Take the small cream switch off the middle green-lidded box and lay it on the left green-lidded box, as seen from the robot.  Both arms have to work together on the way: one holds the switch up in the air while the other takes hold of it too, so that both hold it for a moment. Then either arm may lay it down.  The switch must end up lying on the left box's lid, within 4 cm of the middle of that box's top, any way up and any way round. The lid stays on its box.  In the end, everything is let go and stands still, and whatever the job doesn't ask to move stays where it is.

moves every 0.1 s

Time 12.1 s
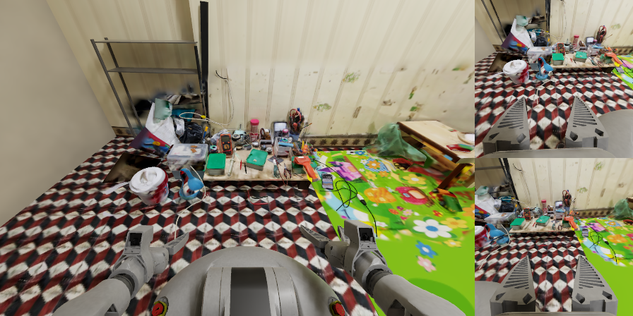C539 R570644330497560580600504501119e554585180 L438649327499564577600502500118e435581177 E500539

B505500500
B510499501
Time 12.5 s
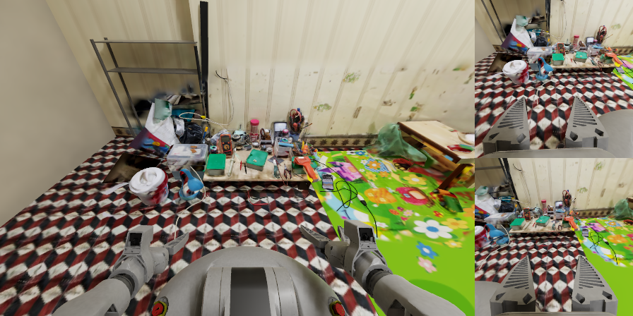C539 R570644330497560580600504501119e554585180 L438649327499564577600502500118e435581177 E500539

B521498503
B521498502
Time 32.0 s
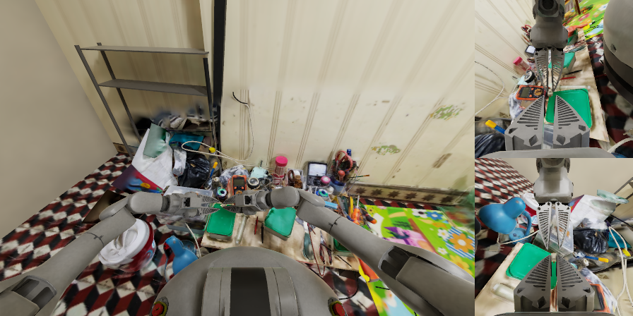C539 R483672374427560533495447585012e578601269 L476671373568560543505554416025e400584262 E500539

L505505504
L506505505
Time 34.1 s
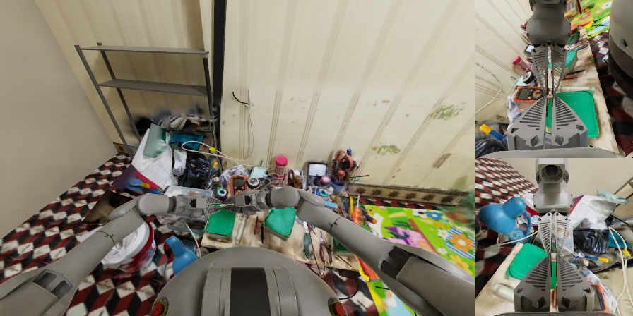C539 R482672374427560533495447585012e578601269 L481675376568559543506554416013e403586266 E500539

L500500500500500500495
L499500500500500500508
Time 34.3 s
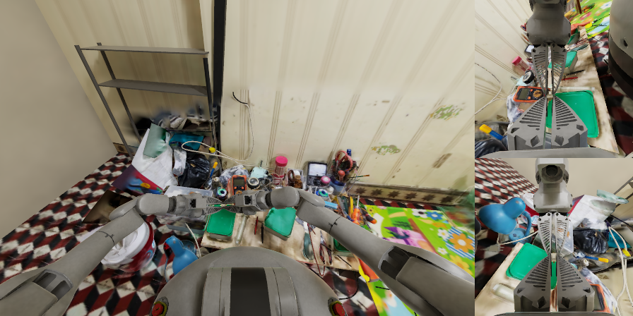C539 R482672374427560533495447585012e578601269 L481675376568559543506554416012e403586266 E500539

hold
hold
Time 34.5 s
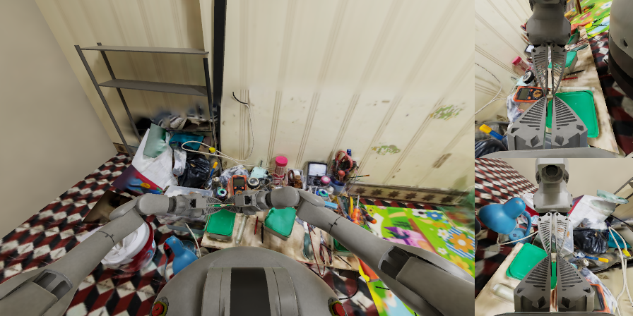C539 R482672374427560533495447585012e578601269 L481675376568559543506554416013e403586266 E500539

hold
hold
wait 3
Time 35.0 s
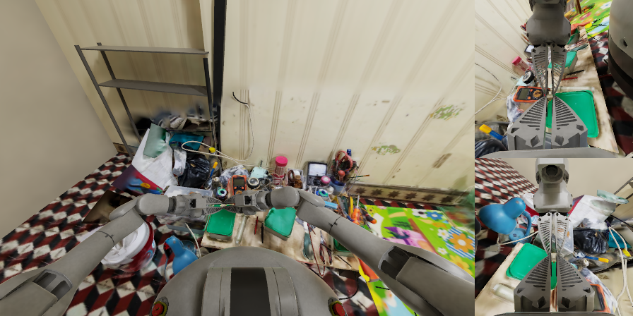C539 R482672373427560533495447585012e578601269 L481675376568559543506554416013e403586266 E500539

L500500501499500500524
L500500501499500500524
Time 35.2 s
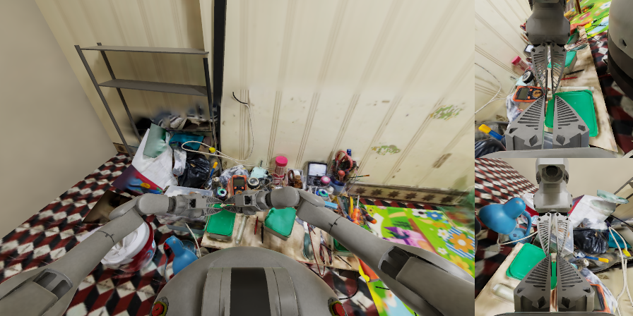C539 R482672373427560533495447585012e578601269 L480675376568559543506554416028e403586266 E500539

L501499501500499500513
hold
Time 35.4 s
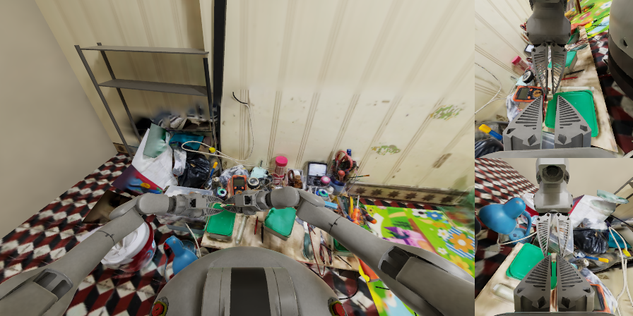C539 R482672373427560533495447585012e578601269 L481675376568559543506554416034e403586266 E500539

hold
hold
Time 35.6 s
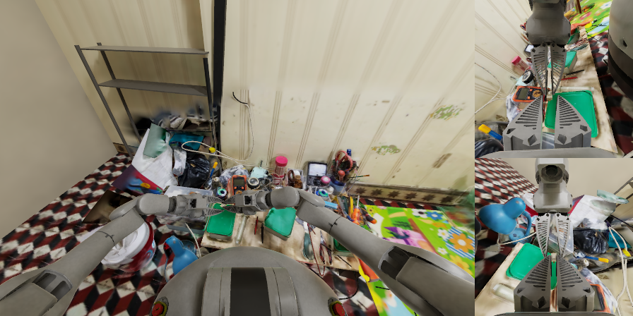C539 R482672373427560533495447585012e578601269 L481675375568559543506554416034e403586266 E500539

hold
L493494498
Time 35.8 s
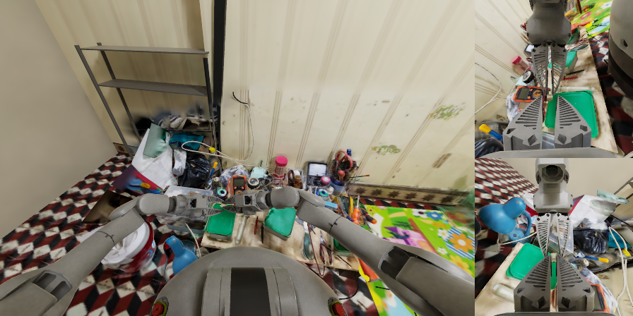C539 R482672373427560533495447585012e578601269 L481675376568559543506554416034e403586266 E500539

L487490494
L477485488
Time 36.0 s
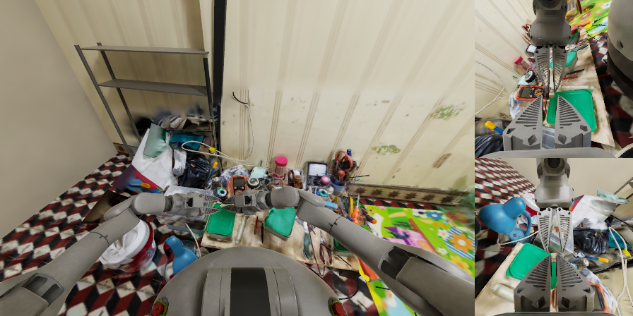C539 R482672373427560533495447585012e578601269 L477671375568559544507555416034e400585263 E500539

L469481484
R499505501496504499500 L463481484
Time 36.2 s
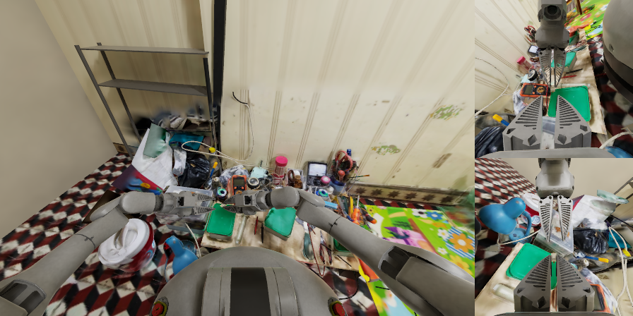C539 R482673373428561533495448585012e578601269 L469667372568559544507554416034e397582259 E500539

R498510501491507498500 L462483485
R495516502485512497500 L463486488
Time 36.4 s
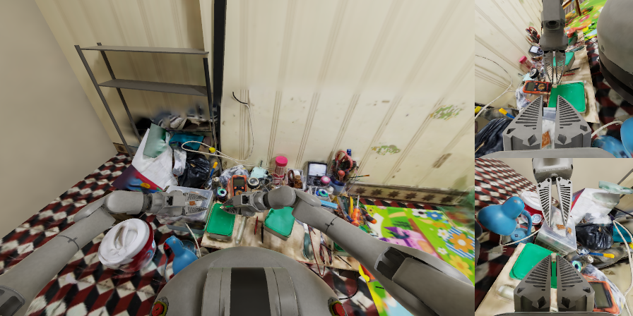C539 R482677373431565532500455590012e575602269 L462663370568559544507554416034e393579257 E500539

R494520504481516496500 L464487489
R493521505479518496500 L471492492
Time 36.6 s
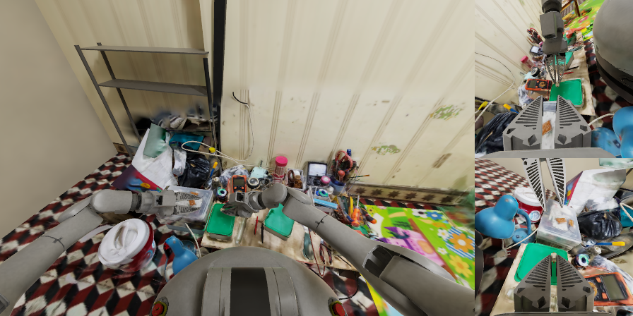C539 R481680373435570531506465593012e571602270 L456661369568559544507554416034e391576256 E500539

R495522505479518496500 L479495495
R496521504480517497500 L490497498
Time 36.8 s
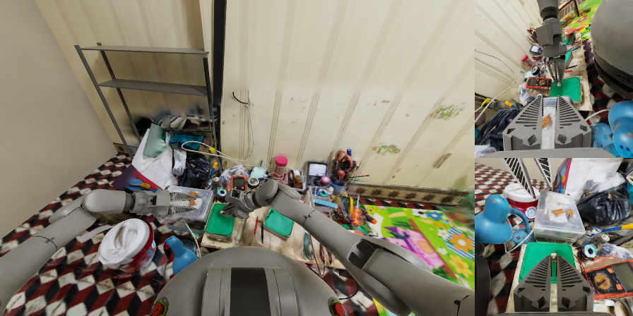C539 R481686373442577527518479596012e564601273 L452660367568559543506554416034e390575255 E500539

R496521504481516497500 L497499499
R497515504485512497500
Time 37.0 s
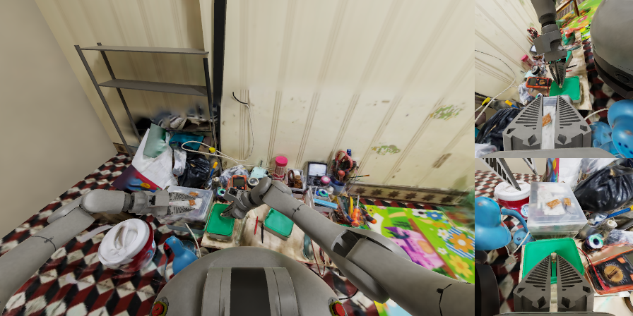C539 R480692373447582521530495595012e555598278 L451660367568560543506554416034e390575255 E500539

R497508504490508498500
R499502504496505499500
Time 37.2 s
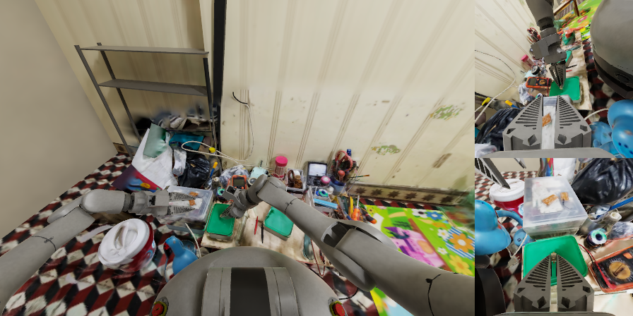C539 R480694373449584519534500594012e551595281 L451660367568560543506554416034e390575255 E500539

R500499503
R501498503
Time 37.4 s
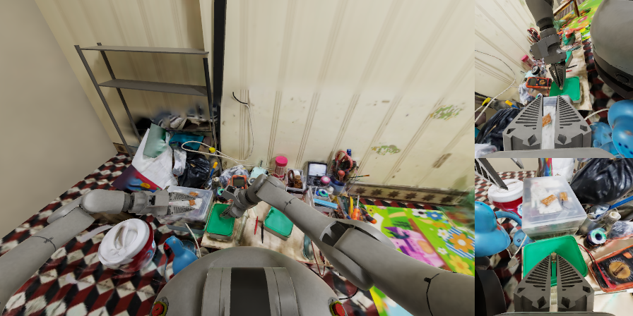C539 R479693373449584519535500594012e550595281 L451660367568559543506554416034e390575255 E500539

R501499502
R501499502
R502499502
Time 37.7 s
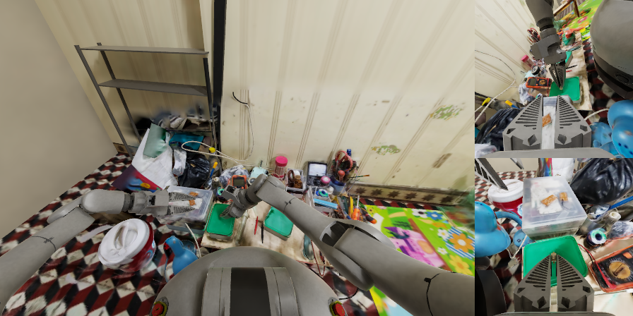C539 R479693373449584519535500594012e550595281 L451660367568559543506554416034e390575255 E500539

R502500503
R502500503
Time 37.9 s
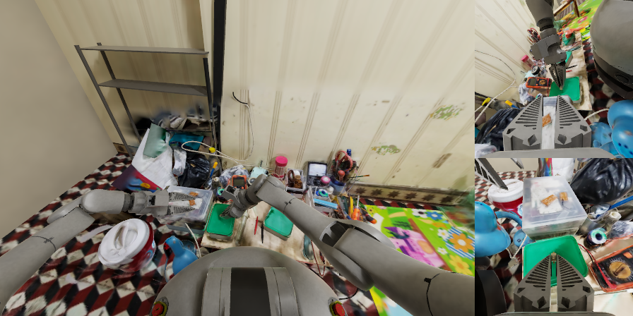C539 R479694373450584519535500594012e550595281 L451660367568559543506554416034e390575255 E500539

R502499503
R501498503
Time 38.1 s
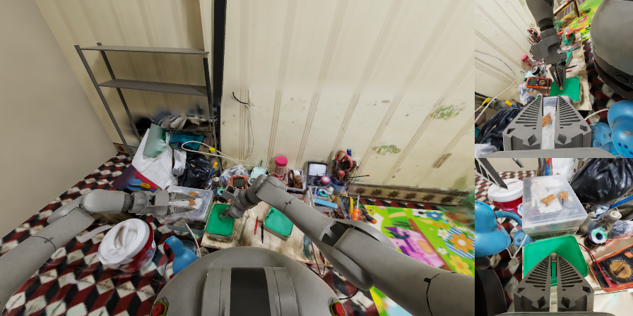C539 R479694373450584519535500594012e550595281 L451660367568559543506554416034e390575255 E500539

R501498504
R502499503
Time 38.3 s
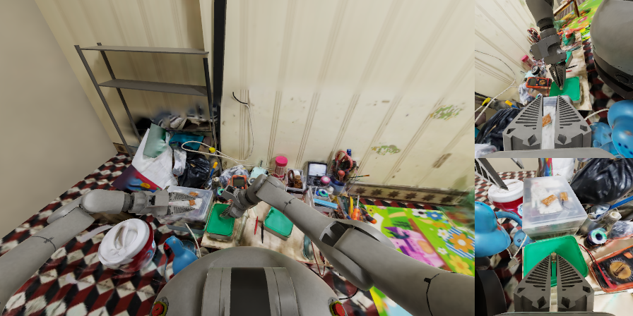C539 R479693373449584519535500594012e550595281 L451660367568559543506554416034e390575255 E500539

R502499503
R502499503
R502499503
R502499503
